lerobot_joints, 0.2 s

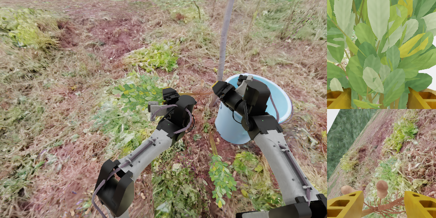R joints 1 80 86 -16 -15 47, 436 -162 434, 92 35 -16, 12 -65 -75, 42. L joints -44 98 90 -1 -61 -97, 447 63 385, 92 37 -8, 8 -1 100, 49. Camera -106 78 876, 69 -1 -72, -2 -100 0
{"right_j1.pos": 0.8, "right_j2.pos": 79.9, "right_j3.pos": 86.2, "right_j4.pos": -16.0, "right_j5.pos": -15.1, "right_j6.pos": 46.9, "right_grip.pos": 44, "left_j1.pos": -44.3, "left_j2.pos": 98.3, "left_j3.pos": 89.6, "left_j4.pos": -1.3, "left_j5.pos": -61.2, "left_j6.pos": -96.6, "left_grip.pos": 52}

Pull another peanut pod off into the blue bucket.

{"right_j1.pos": 2.3, "right_j2.pos": 81.5, "right_j3.pos": 86.5, "right_j4.pos": -14.2, "right_j5.pos": -13.0, "right_j6.pos": 47.7, "right_grip.pos": 45, "left_j1.pos": -44.3, "left_j2.pos": 98.3, "left_j3.pos": 89.6, "left_j4.pos": -1.3, "left_j5.pos": -61.2, "left_j6.pos": -96.6, "left_grip.pos": 12}
